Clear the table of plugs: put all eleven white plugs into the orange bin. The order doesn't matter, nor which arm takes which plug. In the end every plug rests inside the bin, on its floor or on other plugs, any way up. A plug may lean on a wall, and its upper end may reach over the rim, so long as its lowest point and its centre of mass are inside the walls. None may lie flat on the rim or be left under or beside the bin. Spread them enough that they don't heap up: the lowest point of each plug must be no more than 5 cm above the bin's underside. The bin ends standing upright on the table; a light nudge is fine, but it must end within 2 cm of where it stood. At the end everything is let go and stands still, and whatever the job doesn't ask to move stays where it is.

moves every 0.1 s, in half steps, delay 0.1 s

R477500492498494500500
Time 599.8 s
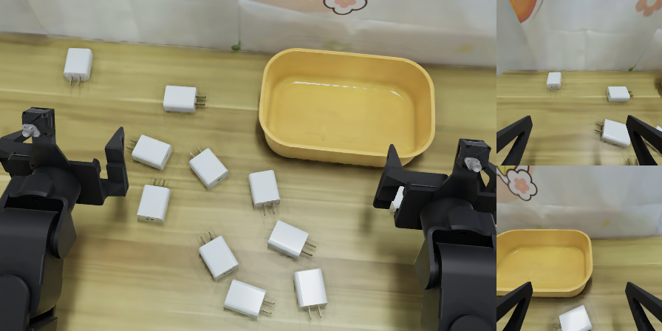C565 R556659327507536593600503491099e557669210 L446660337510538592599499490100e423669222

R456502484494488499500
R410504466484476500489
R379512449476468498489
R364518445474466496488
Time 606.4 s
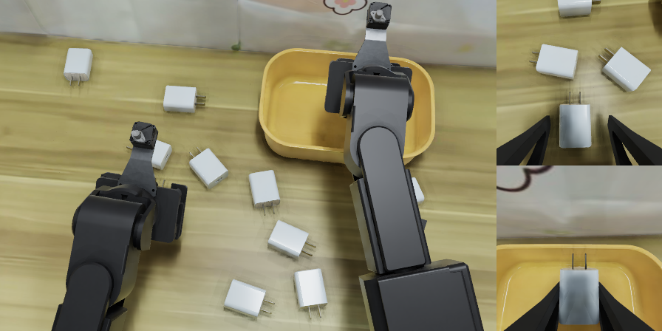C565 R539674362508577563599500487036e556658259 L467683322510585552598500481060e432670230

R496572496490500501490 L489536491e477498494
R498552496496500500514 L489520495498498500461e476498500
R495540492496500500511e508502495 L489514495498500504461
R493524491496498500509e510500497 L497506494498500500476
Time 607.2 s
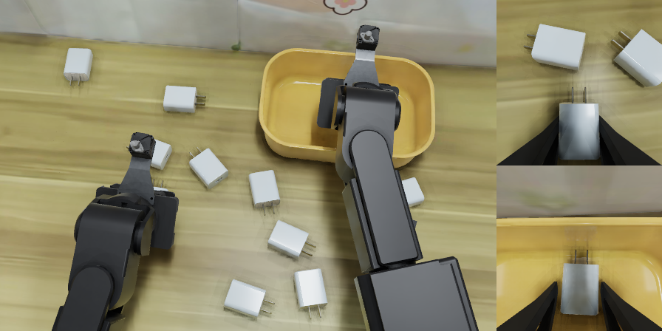C565 R538685360507583556599501487045e556658260 L466687321509586550598500483036e430670232

R491374493514490497500 L552392537518524494490
R472390460518472496500 L577396565518536494490e492484607
R451428426518454498500 L587422570512542497490e493476621
R445478391510448499505 L589460572506546503490
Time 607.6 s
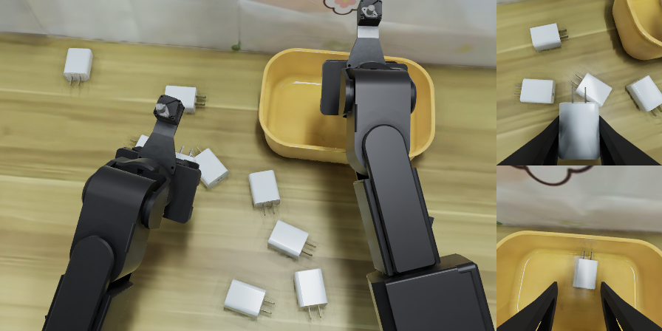C565 R534666357499579562600501501045e560658258 L479670329523581554593498463036e430668244

R446508377504448498505 L591486570498544502490
R443504383504448500505 L591500570494544505490
R441494387506448499500e562500438 L593500571494544505490e514438621
R443502387504448498500e563494444 L599506571494546505490e520426623
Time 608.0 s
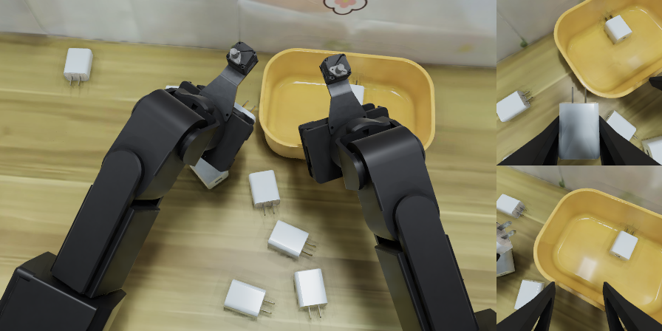C565 R520665334472576558591502541051e571661244 L501665344541581541572499431036e433658270

R445510383502446496500 L595512571495546509490
R443514383500448500505 L585520568491540509490
R438516381500448500505 L594518561491540507490
R442524381500448498505 L574516539492528505490
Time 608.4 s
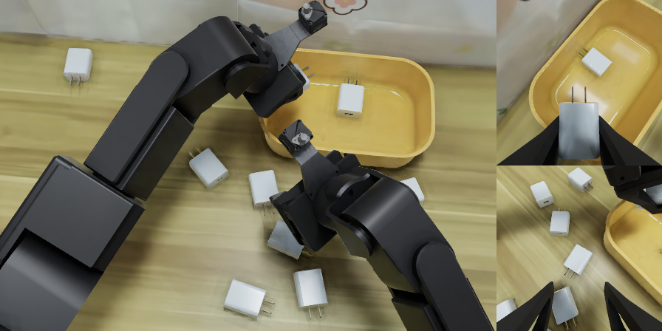C565 R509667314453576545570500572055e581659237 L519665359549583526545502410036e438642291

R440526381498446498500e540484478 L544516524492514505490
R447536387496450496500e533484487 L518520504494506503490e512470521
R454540394497454494500 L512516495e501484510
R467538425498470496500 L506502495
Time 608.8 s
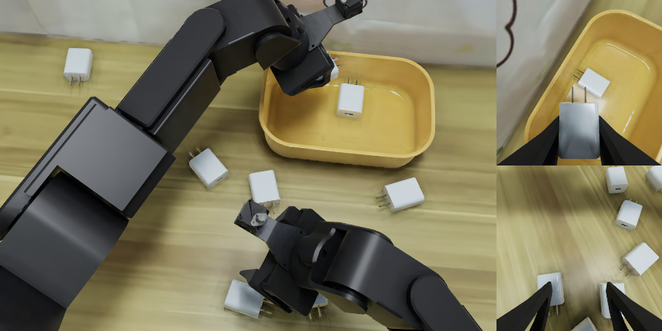C565 R500672297443577529544499590057e586656235 L525668362548585520539500408036e444633299

R479536448496482498500 L502494502
R495528468496492496500 L502494500
R502522478496498496500
R504520482
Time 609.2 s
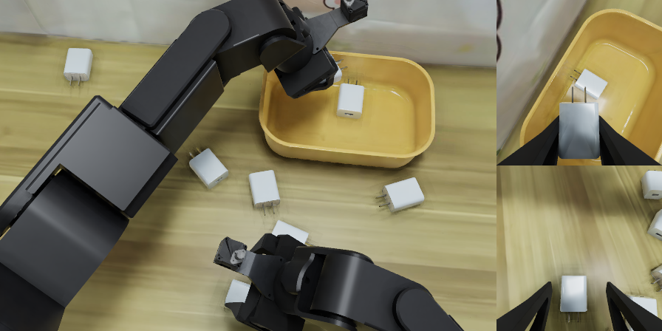C565 R495674290440576523534498594057e586656235 L525668361548585520538500408036e444632299

R502520480494500499500
R502518482494500497500
R502518482
R501512486
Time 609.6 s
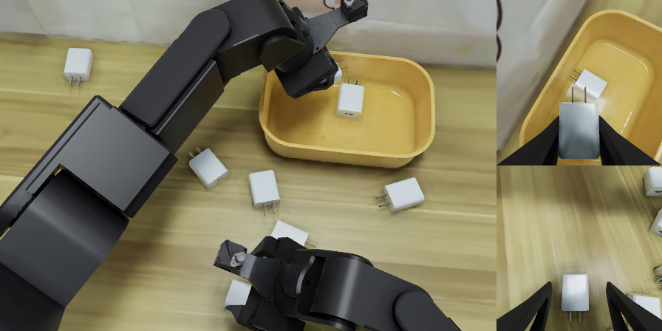C565 R496676289440577522533499594057e586656234 L525668361548585520539500408036e444632299

R503508492
R502504496
hold
hold
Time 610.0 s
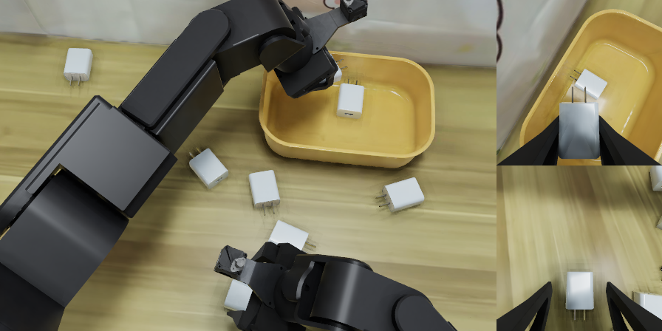C565 R496677288441578521533500594057e586657233 L525667361548585520539500408036e444632300

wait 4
R504522496495500486500 L494516503495500511490
R507544491489502471500 L488530505490500523490
R498548496492500483500 L491548509489498527490
R484540506 L500558504488500525490
R497534508 L511566493490502517490
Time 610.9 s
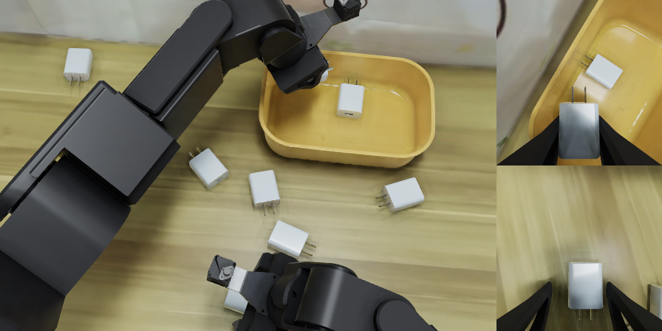C565 R497686287451586518534499594057e584657234 L521674364535592516540501408036e447628302

R500526502 L511564493493500509490
R496512498500500500463e505496506 L503548492495500507514
R498512498498500500463e505496506 L503534492497500506511
R500500500500500500477 L500500500500500500508
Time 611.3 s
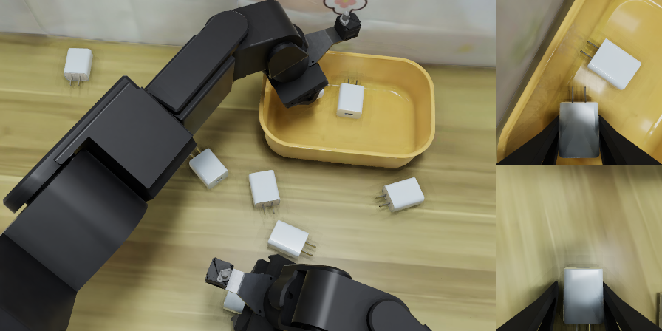C565 R496688286450585518533500594040e584657234 L521682364532594514541500409041e450626303

R500500500500500500486 L500500500
R500500500500500500486
R500500500500498500486
hold
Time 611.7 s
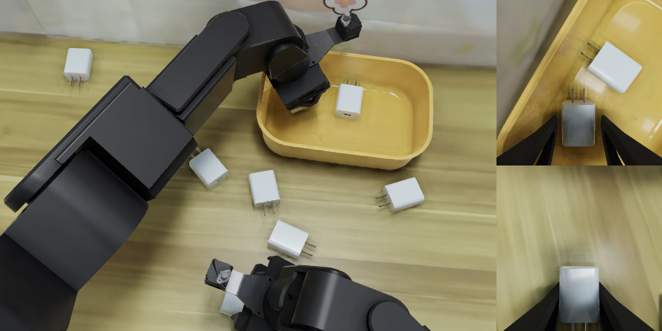C565 R496688286450585518534500594036e584657234 L521682364532594514540500408045e450626303

hold
hold
hold
hold
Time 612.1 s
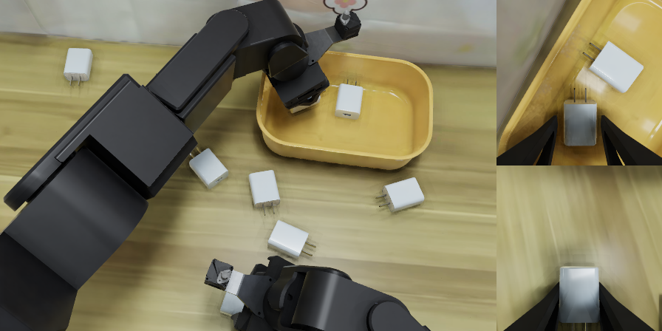C565 R496688286450585518534500594036e584657234 L521682364532594514540500409045e450625303

L502504498
L502504498
L502502496
L502502496
R500478502500500502490 L504482498504500496500
R500456502503502506490 L504462500505500493500
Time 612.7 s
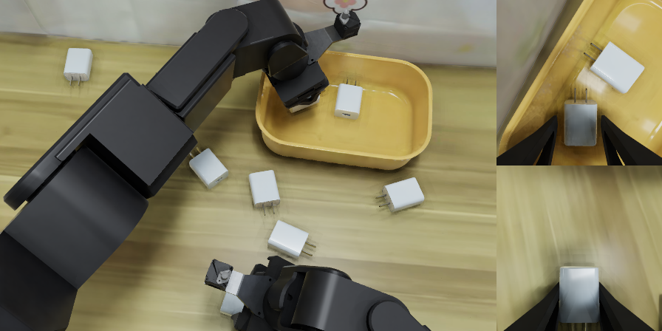C565 R496688286450585516533502594036e585657234 L520682364531594514541500409045e449627303

R513418535509512509490 L502430496513504473500
R522386566511520515490 L486408501520506456500
R537390609517530512490 L426430487514520477500
R548412626517536506490 L392454468504534502500
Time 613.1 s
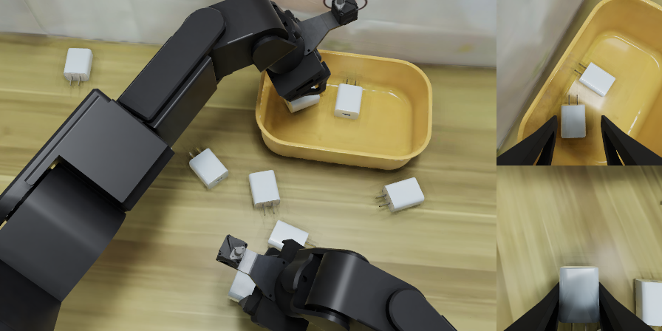C565 R500678292449583520542504591036e586656236 L521671362548586516535498406045e442631300

R552440624510538503490e507478552 L382472467503538512506
R550458624504540502490e504478558 L382484465504540516506
R554472627504540498490 L382496465504540520507
R556478627502542500490 L382504463506540522500e406452507
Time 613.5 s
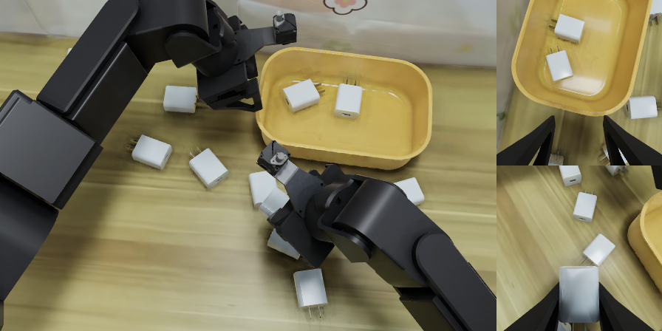C565 R513669318459583538568500574036e587651247 L496668351543590499502497400052e422629299

R552484626500542500490 L384508463508540521505e408442507
R550482628500540500490e478478568 L374514464511542529500
R550484622500538500490e483472570 L392528462508538525500
R551488618500536498490 L408536463508536521500
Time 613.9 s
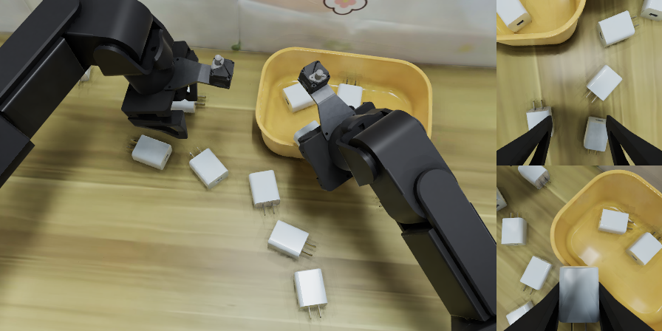C565 R523668338471584545584500554036e584649256 L476671345530595492477499403056e409622299

R528494582498526500490 L439534474506522516500e463478493
R511494553498516502490 L464536481503510510500e474482496
R505488530502508502490 L479516490503508508500
R502482518504504502490 L496492500
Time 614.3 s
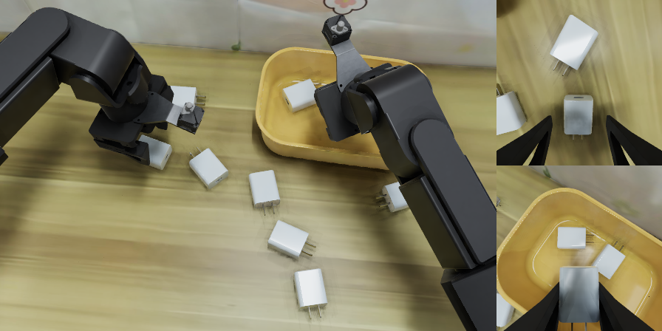C565 R529670351480586547591499541036e581645264 L466679340519598491464498407056e404620298

R495478513506502503490 L498488502
R493476513506502503490 L496490500
R493478513506502503490 L496492500
R491478513506500503490 L496492500
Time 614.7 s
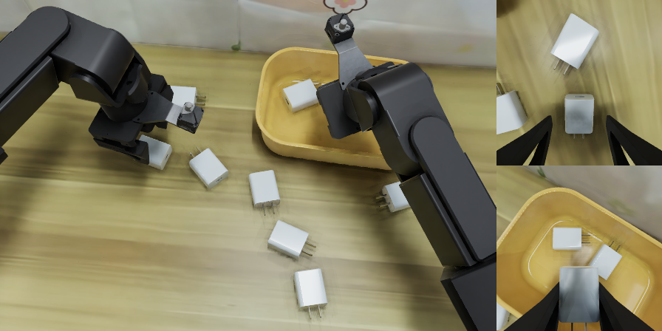C565 R530670352481586547592499539036e581645264 L466679340519598491464499407056e404619298

R493482509e501492508 L496494500
R497484506 L496496500
R498492502
hold
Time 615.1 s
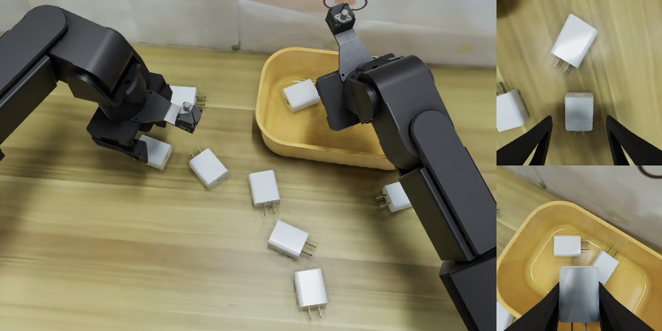C565 R529667353480585549592500539036e581645265 L465678340519598492463500407056e403619298

hold
hold
hold
hold
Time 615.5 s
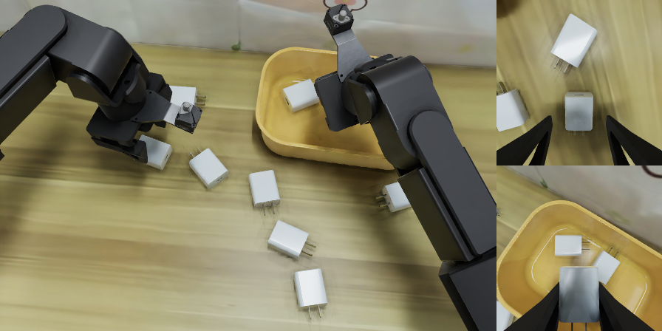C565 R529668353480585549592500539035e581644265 L465678340519598492463500407056e403619298

hold
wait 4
R502516496481502494490 L498500500
R503532494462504486490
R501548506458506482490 L497516494
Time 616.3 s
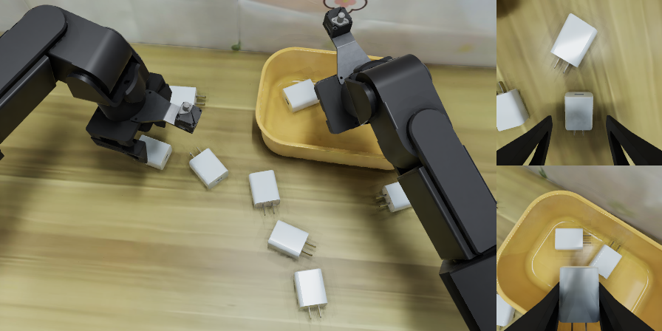C565 R530670351485591538592499539035e579643268 L465678340519598492463500407056e403619298

R491564509458506484490 L497534488e495508492
R492574501471504491490e480474538 L499552486e501516492
R500576500484504496490e496482520 L495560488
R518556498493502491514 L499548490
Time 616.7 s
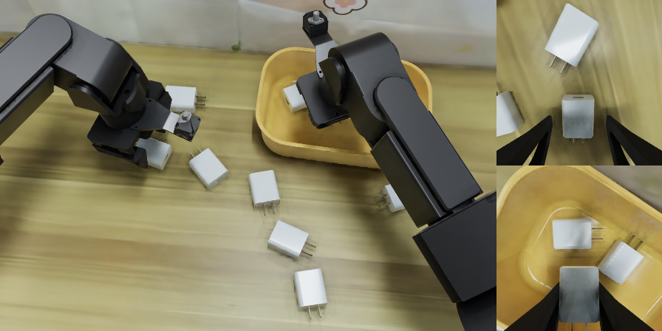C565 R526678352489597522593501538036e575639275 L464683340519598494462501407056e403620298

R522540500495504494511 L507532493
R512520499496504498508 L516516498498500498464e509488511
R512514497496504498500e511486507 L516510498498500498464e507482513
R508490497e519478508 L498506498501504506478
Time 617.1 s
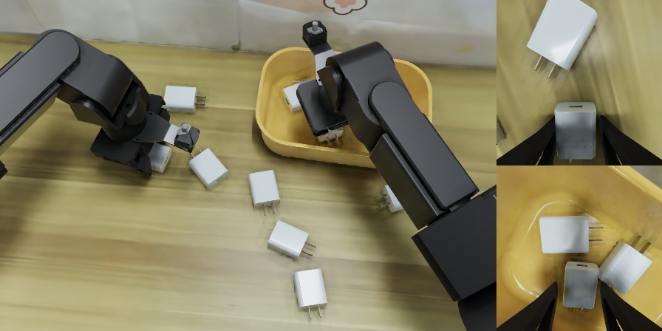C565 R527683352491597521593501537045e576638276 L465688338520598492463500407039e403622297

R516464500504500496500 L500502498500500502486
R505432510533500511500 L500480500500500502486
R495418509558498521500 L500458500500500502486e487460513
R486436455552486523500e563530420 L528426517504490502490e498444526
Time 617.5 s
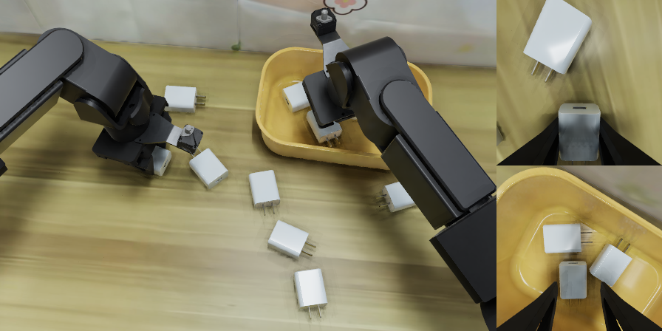C565 R529673355487592536593499536045e581636274 L466686337520598491463499407036e403619298

R469468407536474519500e562532408 L551406527505482506490
R456488378517464508509 L593426529504478496490
R445498367502456504509 L617452529501476490490
R443514365492454497511 L641474521496474484490
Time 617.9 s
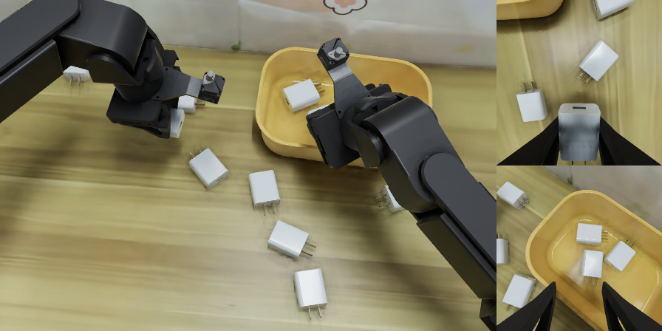C565 R522665336467580550583499556053e593639260 L478669344522598496483500401036e408610304

R453530366485458487506 L640482531498468482490
R454548378478462484507 L626488540498464482490
R457556390476466480505 L624494538498464482490
R475554428480480482500 L628502536500464482490
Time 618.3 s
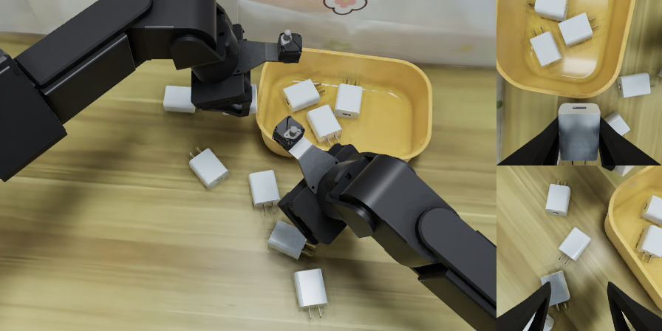C565 R515671315466588533567498574061e596640256 L500666351532595503505501400036e421613308

R482546462487490487500 L631506530500464480490
R489528485493498495500 L623514524500466480490
R491518493e500490516 L615516523500468482490
R500516496e508482517 L582516516499478488490
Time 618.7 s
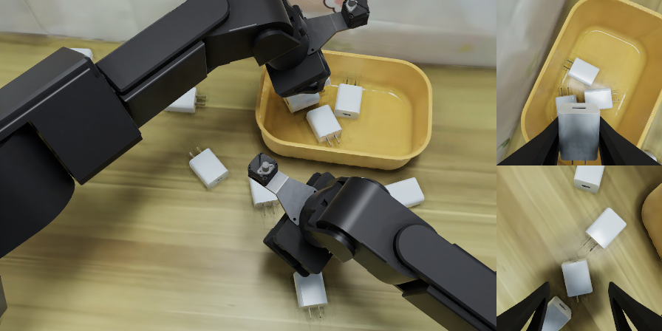C565 R512676308469592525561499579062e595640257 L524665359543589516531502405036e437616309

R506510499 L555514507497486492490
R509504509 L522514504498492498490
R505504506 L508512499
R502504504 L508510497
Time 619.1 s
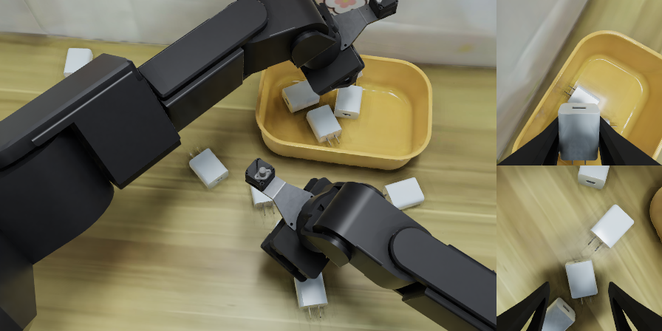C565 R511677307470592523561500579062e595638259 L533666361546587520539501408036e446617308

R502504504 L510510495
R502504504 L510510495
R502504502 L510508495
L509506493
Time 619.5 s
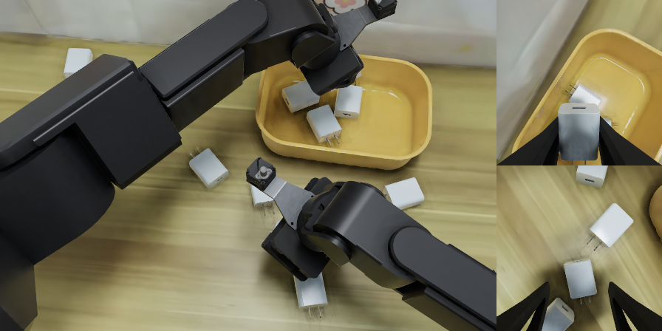C565 R512678307471593523561500579062e595638259 L533667361545587520539501408036e446617308

L506504497
hold
hold
hold
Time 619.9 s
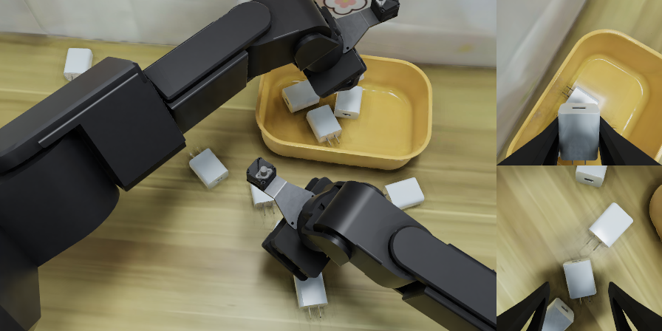C565 R512678307471593523561500579062e595638259 L533667361545587520539500408036e447617308

hold
R500518498 L500518498498502504490
R497536494 L496538498495506511490
R501556490 L494554499495504511490
R500568482494498499500 L490560503497502510490
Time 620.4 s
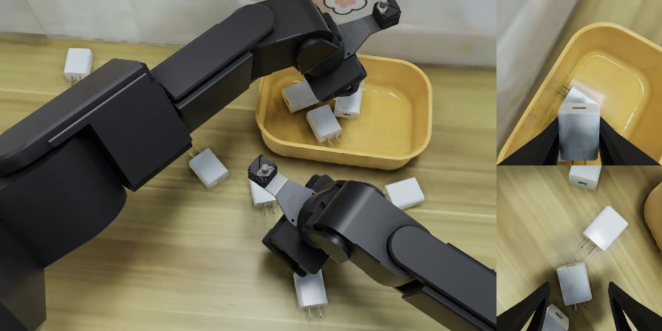C565 R512680310470592526562498578062e595638259 L534671360544588517537499407035e449617308

R500556480492498499500e495508494 L490546503499502508514
R498538484494500499500 L490532505501498506511
R497520488496500498460 L496512502500500502508
R499512492498500498460 L496502498
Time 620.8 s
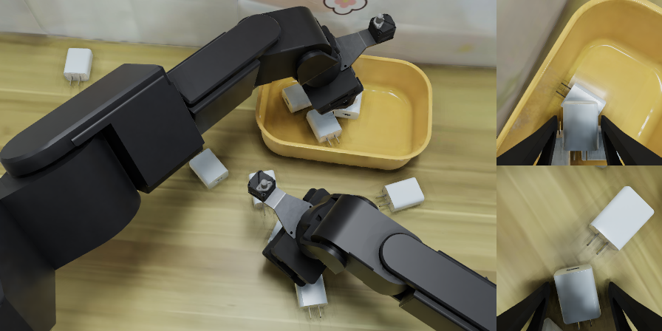C565 R512688308471592524561499579055e595639258 L533678361541590516537500407045e453617307

R495508490498498500473 L498480498502500498500
R495504490498498500485 L500458498503500492500
R495484490503500506485 L472434499507508485500
R493466493507500513485 L427422509508510481500
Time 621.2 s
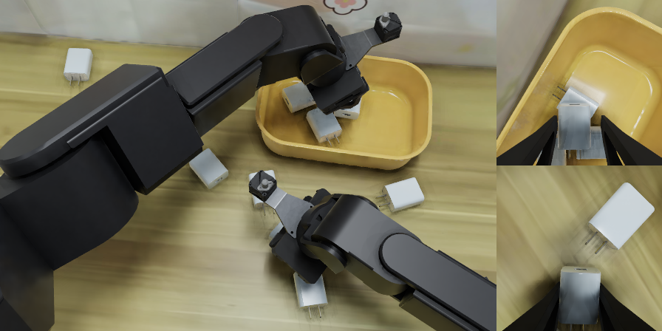C565 R513688308471592524562499579037e596639257 L535672359546587516534499406045e447617307

R509426509512512517490 L375448518505510491507
R527396526514528517490 L359476514502514504507
R539408549513542513490 L364496507501514508508
R542432560511550511490 L366498509499514508505
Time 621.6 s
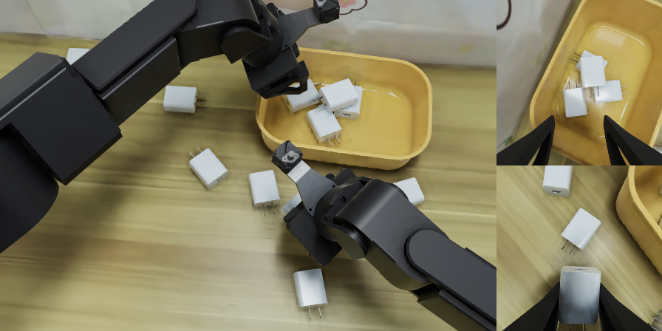C565 R517675315469588536574499567037e598638256 L513667361549586513526500403052e430617307

R551460571507554505490 L362506511499514512507
R545472574505554506490 L357512520501512514505
R548488582502558504490 L363526521502510516506
R557492589502560502490 L365542521500506518500
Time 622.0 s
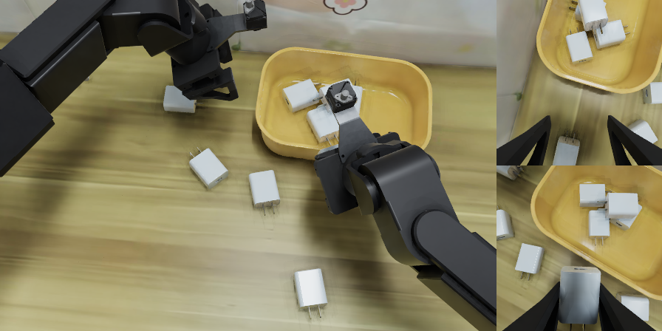C565 R529668329484585550595499532037e595639257 L490669361545589505512500401060e416613306

R555496587502558502490 L405544513497502514500
R552502581500554502490e463490552 L439536512499498512500
R538504557498538500490e476484544 L471516509501498506500
R526502538498522498490 L484502506
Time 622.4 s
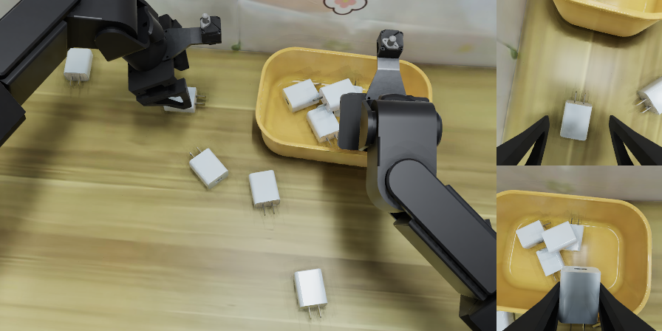C565 R541667345504584554600501491037e588640264 L476677362539592504509500400063e412612306

R505506514498508500490 L486498505
R494506503 L486498503
R494498501 L488498503
R494498501 L488498503
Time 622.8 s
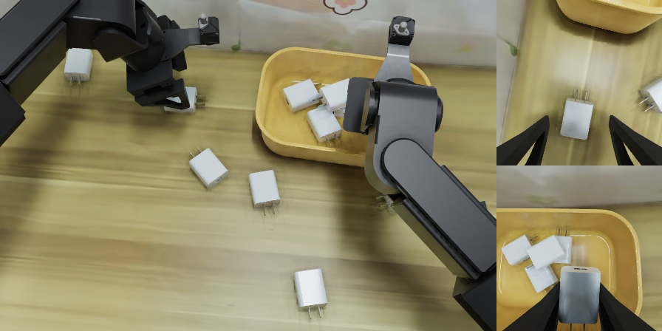C565 R543668348508585552599500485037e586639268 L476677362538592503510500400063e412612306

R494498501 L490498503
R494498501 L490496505
R496498502 L490496505
L492498503
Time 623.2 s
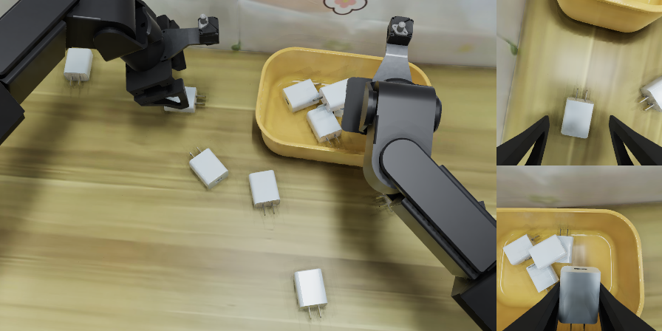C565 R543668348508585552599500485037e586639268 L475677363538593504510500400063e412611306

L496500500
hold
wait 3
R502516498480500502490 L501520494500498500500
R502532496460500506490 L501538488500494500500
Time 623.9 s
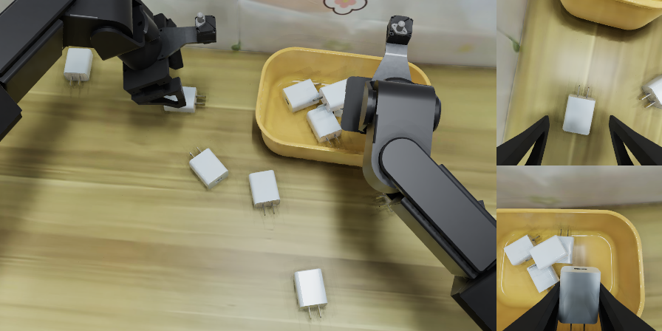C565 R542668348507586550599500485037e586638269 L475677363538592504510500401063e412611306

R507548505458502506490 L500556484
R510564503460502504490e489468537 L502566480
R510576495472502503490e494482523 L505546489
R518568500487502495490 L508532495
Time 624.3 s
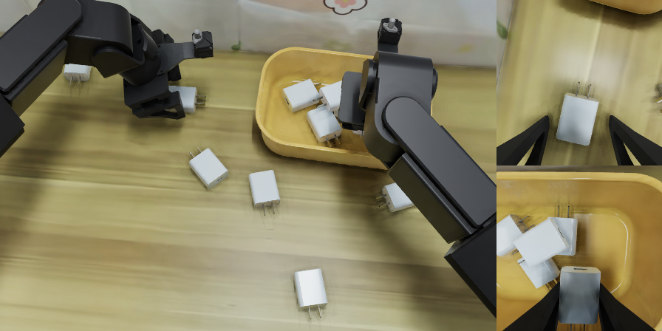C565 R542678348502597525599502485037e584634274 L472685363537593506514501401063e412614304

R510552495492502499514 L519520492498502500460
R499542490494500499510 L521514490498502500460
R497526486496500500508 L519510490498502500473
R498518482e510488503 L517506488498502498482
